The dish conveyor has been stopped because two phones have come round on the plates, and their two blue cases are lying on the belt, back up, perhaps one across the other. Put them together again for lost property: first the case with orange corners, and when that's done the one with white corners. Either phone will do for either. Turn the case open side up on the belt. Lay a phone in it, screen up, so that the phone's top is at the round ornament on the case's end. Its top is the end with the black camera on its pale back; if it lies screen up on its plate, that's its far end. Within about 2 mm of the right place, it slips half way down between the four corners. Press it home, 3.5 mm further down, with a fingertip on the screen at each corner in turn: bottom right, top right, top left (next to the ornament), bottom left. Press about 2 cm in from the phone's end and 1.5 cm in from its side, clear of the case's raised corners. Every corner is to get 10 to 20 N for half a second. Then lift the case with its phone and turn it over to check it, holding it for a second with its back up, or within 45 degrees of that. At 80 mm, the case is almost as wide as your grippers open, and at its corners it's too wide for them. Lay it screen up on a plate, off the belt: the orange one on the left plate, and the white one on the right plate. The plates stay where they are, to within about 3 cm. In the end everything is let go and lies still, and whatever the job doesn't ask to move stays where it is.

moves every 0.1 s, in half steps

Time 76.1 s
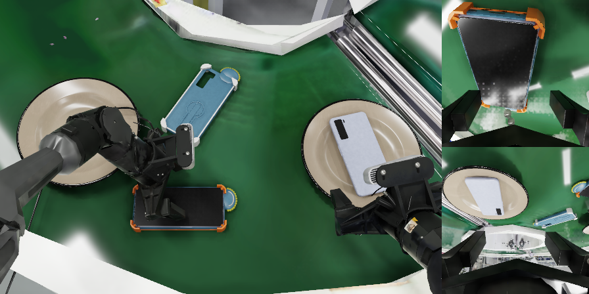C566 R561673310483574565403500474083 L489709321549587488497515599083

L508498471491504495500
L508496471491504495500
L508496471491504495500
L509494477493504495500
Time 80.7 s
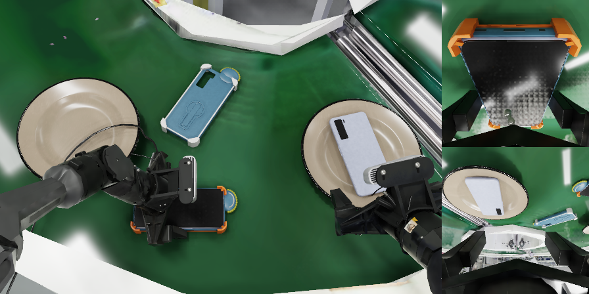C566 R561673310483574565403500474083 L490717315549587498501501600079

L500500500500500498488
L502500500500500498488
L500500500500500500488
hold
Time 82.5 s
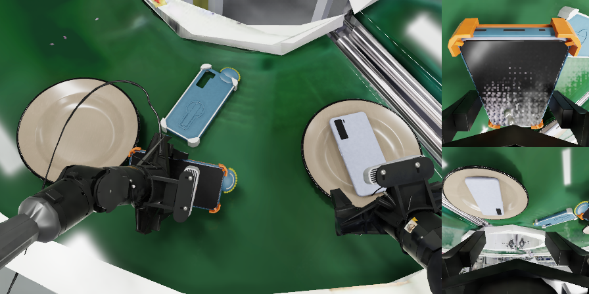C566 R561673310483574565403500474083 L489700324546582536522451584079

L517420536562516497490
L521412533564516495490
L523406531566516495490
L526398527566516493490
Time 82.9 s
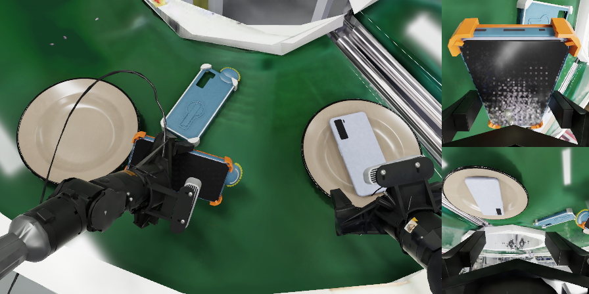C566 R561673310483574565403500474083 L491692326550571550531432566079

L528390524567516488490
L533384517567516486490
L534378511568518484490
L535372503568518482490
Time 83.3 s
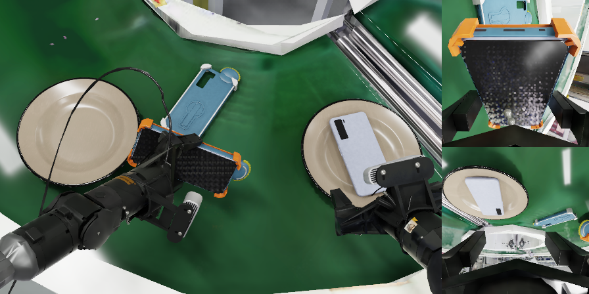C566 R561673310483574565403500474083 L494682326557557560536418544079

L534368497568520480490
L533364489570520478490
L536360481569522476490
L536358471569522472490
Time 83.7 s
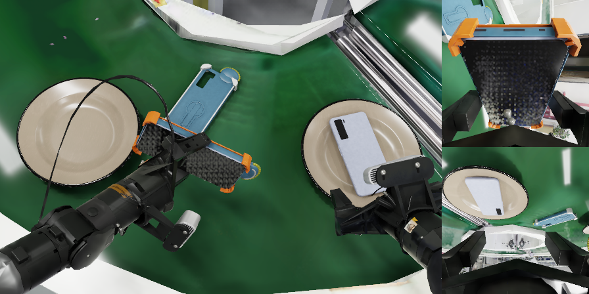C566 R561673310483574565403500474083 L497671323565539565537409517079

L535354463569522472490
L532352453568524470490
L527352448568524468490
L523352436566526466490
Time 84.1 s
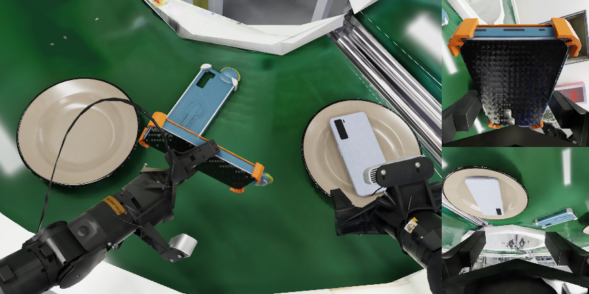C566 R561673310483574565403500474083 L501658317575518564532406489079

L522352426566528464490
L516354417565528462490
L513356409563530461490
L506362402563530459490
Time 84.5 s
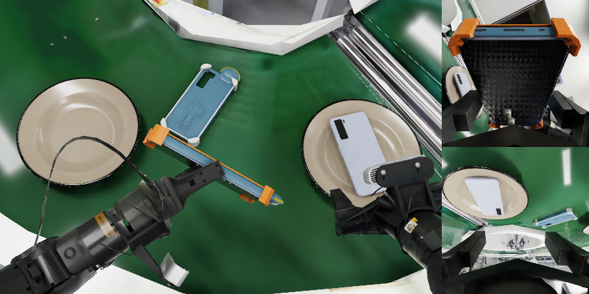C566 R561673310483574565403500474083 L503647308582500557523409466079

L499366395561532459490
L492370386558534457490
L487374381556534457490
L481384382553534458490
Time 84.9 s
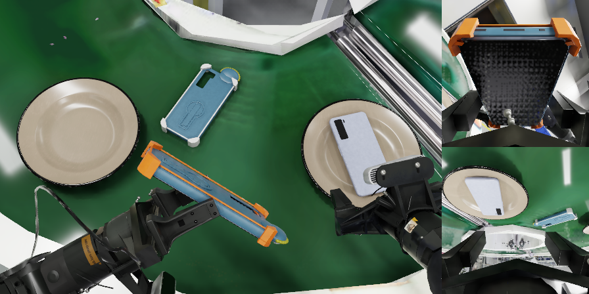C566 R561673310483574565403500474083 L503634293589476540505420440079

L475394384549532459490
L476410402539528462490
L472420405535528463490
L471426409533528465490
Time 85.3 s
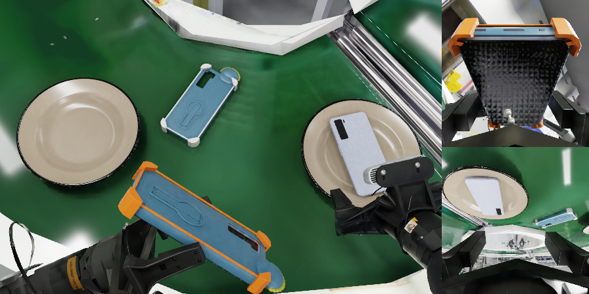C566 R561673310483574565403500474083 L501626281589461524491433427079

L469432412531528465490
L471438425526524470490
L472446433520522473490
L473452441516520473490
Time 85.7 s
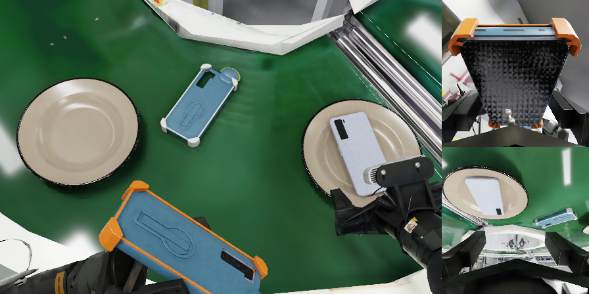C566 R561673310483574565403500474083 L498622273588454513481442421079

L476456445515520476490
L477458451513520476490
L477458455511518478490
L478460457511518478490
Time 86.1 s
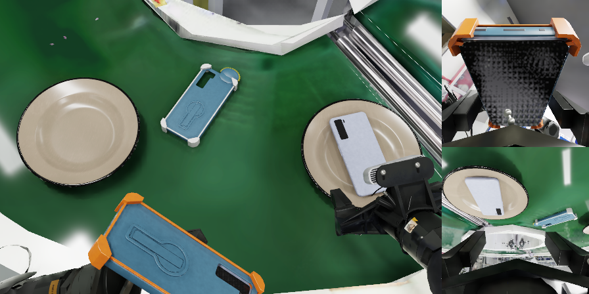C566 R561673310483574565403500474083 L497620269586450507477447418079

L478462461509518478490
L480464462507518479490
L481466464505516479490
L482468470503514481490
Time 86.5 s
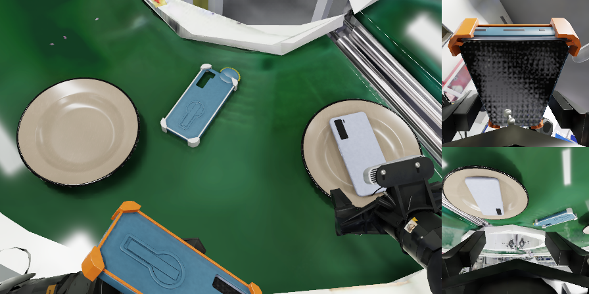C566 R561673310483574565403500474083 L496619267585448504473450418079

L482470474504514483490
L483470480502512484490
L485470482502512484490
L485470482500512484490
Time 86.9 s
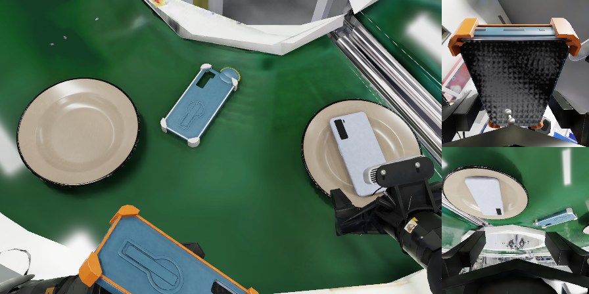C566 R561673310483574565403500474083 L496619265585448502472451417079

L486470484500512484490
L488474486500510484490
L490478489500508488490
L495484495501504492490
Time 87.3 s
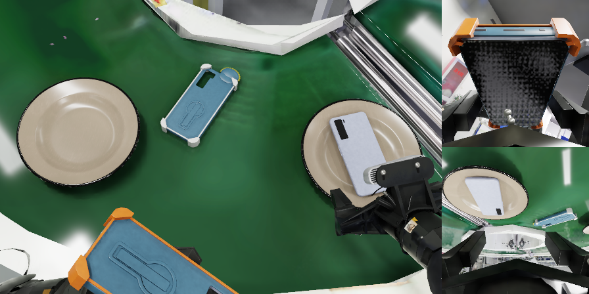C566 R561673310483574565403500474083 L494616264582443499466453419079

L498490498
L500496500
hold
hold
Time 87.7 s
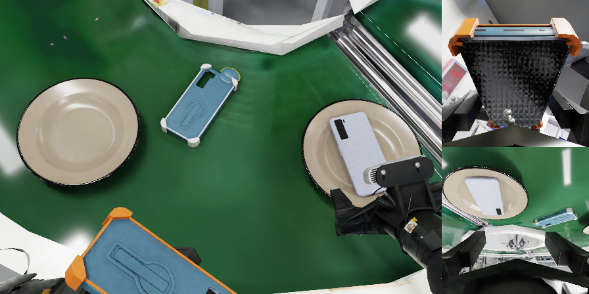C566 R561673310483574565403500474083 L494615264581442498465454419079

hold
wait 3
L506502511498496502490
L512504525495492505490
L520508552487486510490
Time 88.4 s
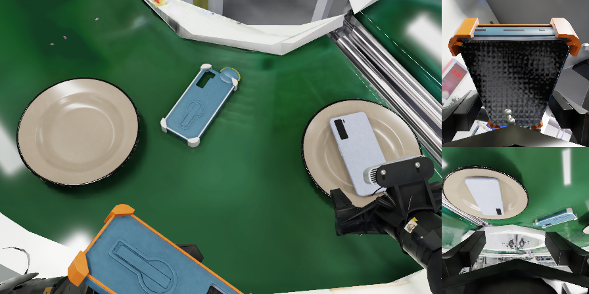C566 R561673310483574565403500474083 L495615265581442500466452419079

L525514577480478515490
L523516575480480515490
L521520578478478515490
L518520582476478514490
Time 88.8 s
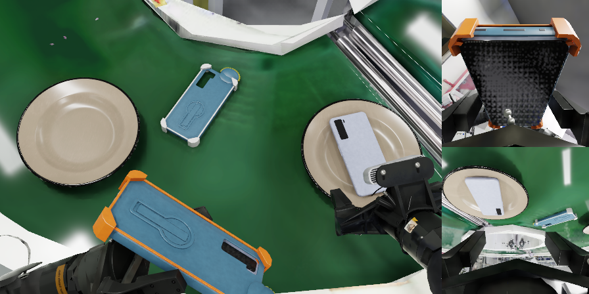C566 R561673310483574565403500474083 L499618277585450516480441422079

L513516579478480513490
L508518580475480512490
L504518582475478512490
L503516574477480509490
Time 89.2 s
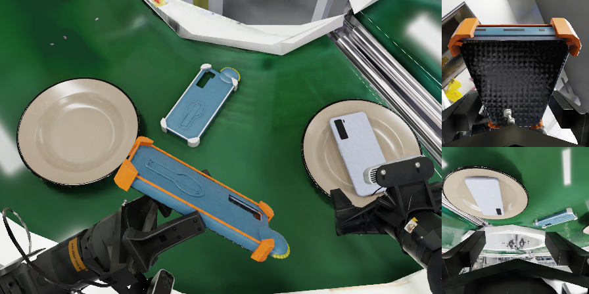C566 R561673310483574565403500474083 L501622291586461533495429430079

L499518575477480507490
L493516576477480507490
L489512566480482505490
L485514567479482505490
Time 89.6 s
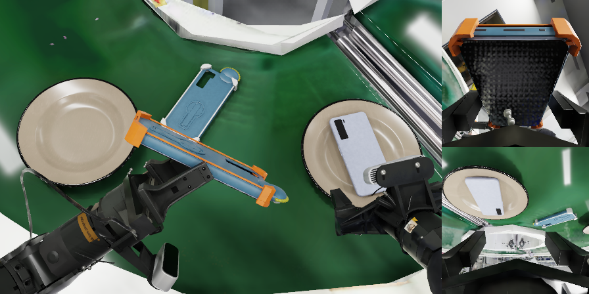C566 R561673310483574565403500474083 L501628304583473549508420441079

L484514569478480503490
L483510561480482503490
L479512562480482503490
L475512564478480501490
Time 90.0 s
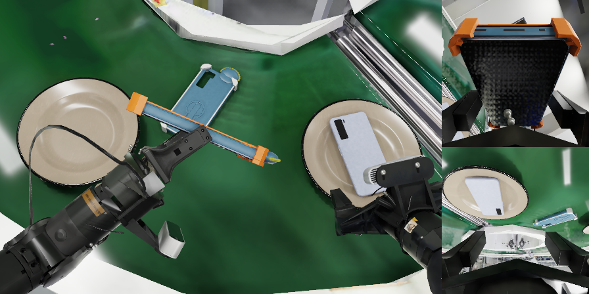C566 R561673310483574565403500474083 L499633315578484561517413454079

L475508554482484501490
L472508555482482499490
L468510557480482499490
L471504549484484498490
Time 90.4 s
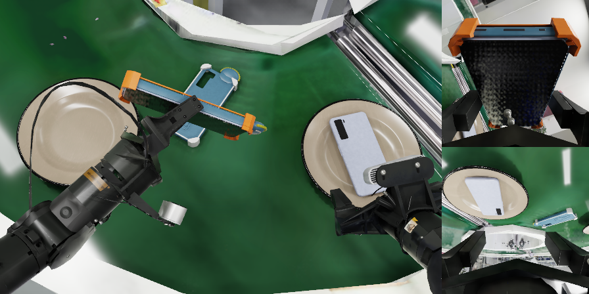C566 R561673310483574565403500474083 L495641327569499572525407474079

L466506547482482499490
L461510550482480499490
L466502541486484498490
L462504544486484498490
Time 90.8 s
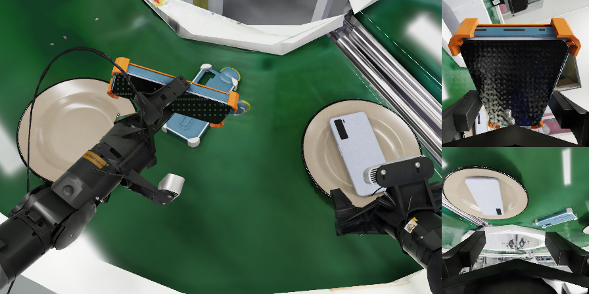C566 R561673310483574565403500474083 L490648336561513579529404493079

L458508546481482497490
L463500536487484496490
L458504534485482496490
L453508539481480497490
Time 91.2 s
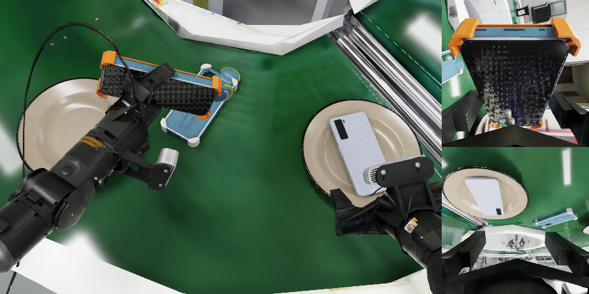C566 R561673310483574565403500474083 L485655343552526582527405513079

L462498530488486498490
L456504531486484498490
L448510534481480497490
L459498524490486497490
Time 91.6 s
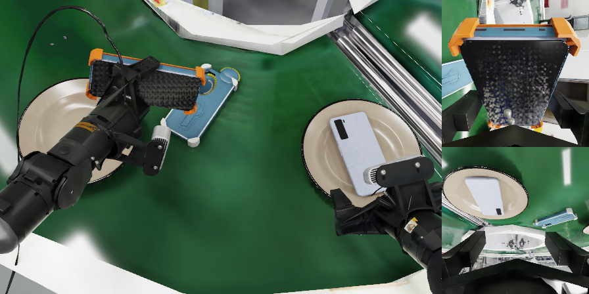C566 R561673310483574565403500474083 L478662349543539581525408531079

L455504523485484496490
L449510526481480493490
L441518527473476492490
L435524526470474490490
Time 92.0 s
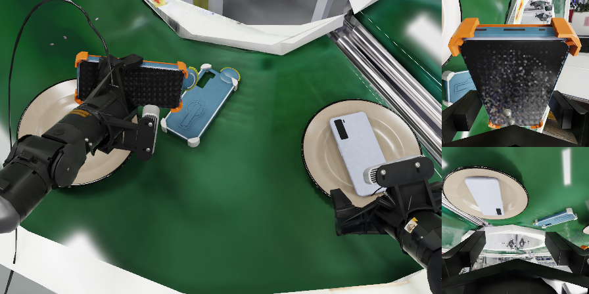C566 R561673310483574565403500474083 L471670353535552578517415550079

L436524517468474488490
L437524513468476488490
L441522509468476488490
L442524504468476486490
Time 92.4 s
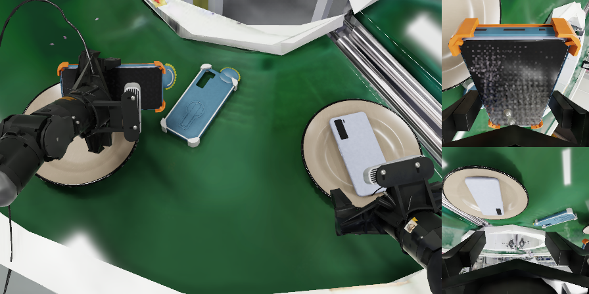C566 R561673310483574565403500474083 L462679356528567569502428570079

L445522498468476486490
L447522494467478485490
L448518489465478483490
L451518485465480483490
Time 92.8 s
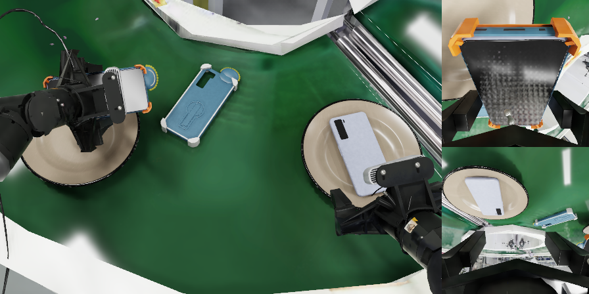C566 R561673310483574565403500474083 L455686357527578557484445582079

L455514480465480481490
L458514474463480481490
L463512469462480477490
L467510466460482475490
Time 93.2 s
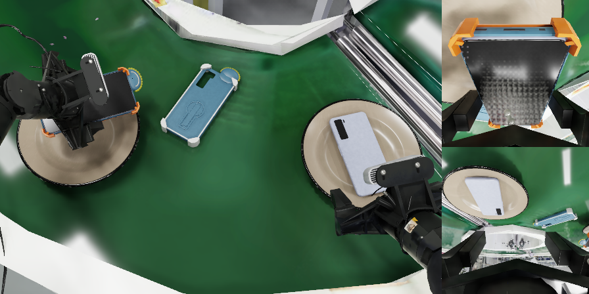C566 R561673310483574565403500474083 L449691357529584545469463588079

L470508462462484473490
L474506459462486475490
L484498460473492482490
L492498461478496485490
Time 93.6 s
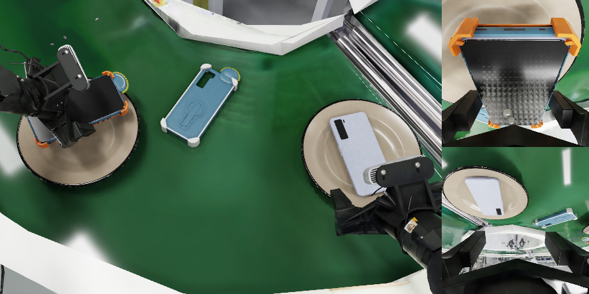C566 R561673310483574565403500474083 L443696356535587533454485588079

L499496462482500488490
L500496462484500488490
L500496462484502488490
L502494461486502488490
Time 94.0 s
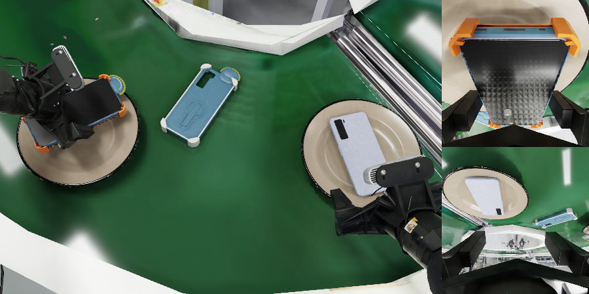C566 R561673310483574565403500474083 L442699355538587530450492586079

L502496459486502488490
L506490459489506492490
L508486458487506492490
L508484456486506490490
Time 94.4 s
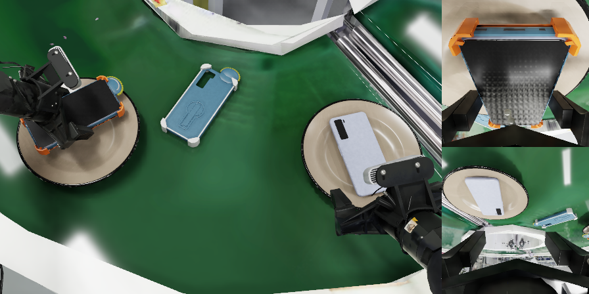C566 R561673310483574565403500474083 L441701356540587529448496585079

L508482456489508492490
L508478460491508493490
L510476460493510495490
L510476460493510495490
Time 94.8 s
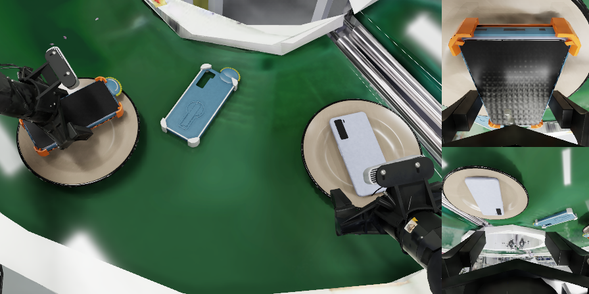C566 R561673310483574565403500474083 L441701355540587528447497585079

L512476460493510495490
L512476460493510495490
L511478464493508495490
L510486470493506495490
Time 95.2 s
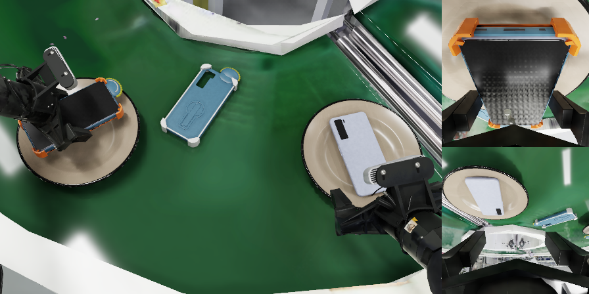C566 R561673310483574565403500474083 L441699353542587527448498585079

L507496477493504497490
L506502485
L503504492
hold
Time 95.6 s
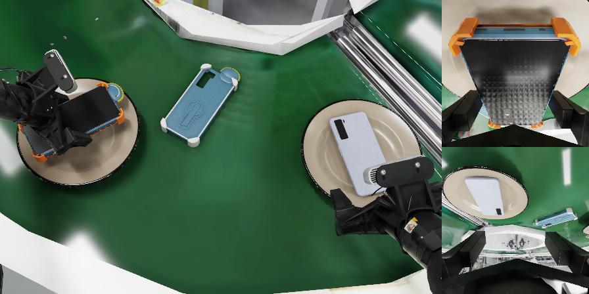C566 R561673310483574565403500474083 L442698351543587524449501586079

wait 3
L500508500
L500514500
L500528500498502500490
L500538502
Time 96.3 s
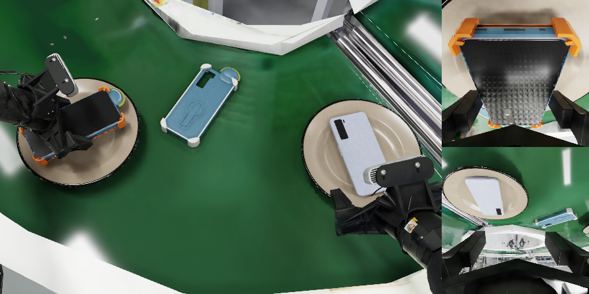C566 R561673310483574565403500474083 L442700349544587522451503587079

L499544504498500500490
L499542504
L497530507
L499518506
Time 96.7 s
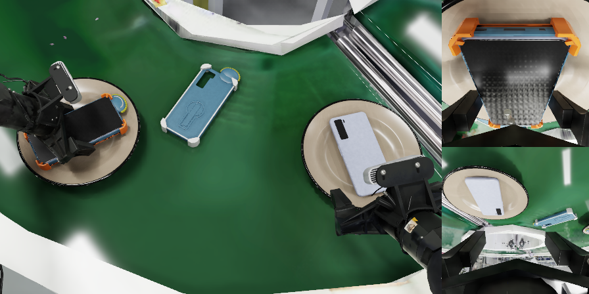C566 R561673310483574565403500474083 L442704349544587522451503587079

L499508506
L499504508502498502490
L499504506502498502514
L499504506500498502505
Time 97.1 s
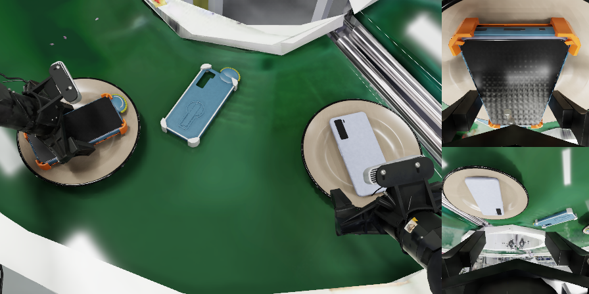C566 R561673310483574565403500474083 L442704349544587522451503587081

L499506506
L499506506
L499506506
L499506504
L501506504
L501506504
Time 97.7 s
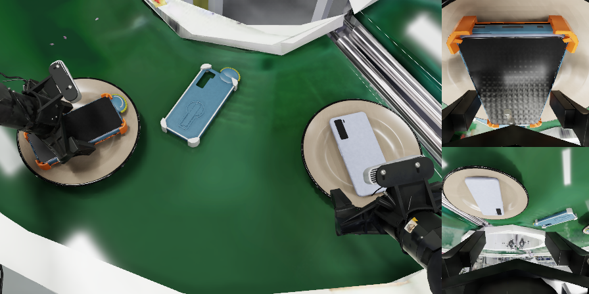C566 R561673310483574565403500474083 L442704350544587523451502587083

L499496504
L498486502502500502500
L498470502
L498458500
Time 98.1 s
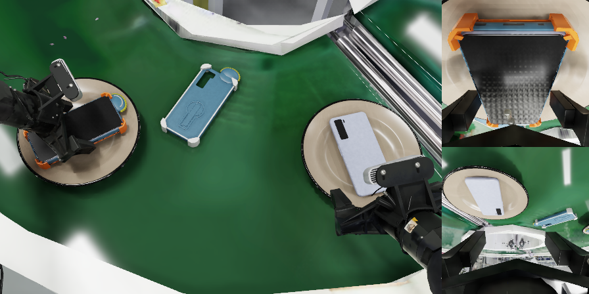C566 R561673310483574565403500474083 L442704350543587523450502587083

L507434505502498500500
L517418506502496498500
L544438512499488494500
L568466512493484493500
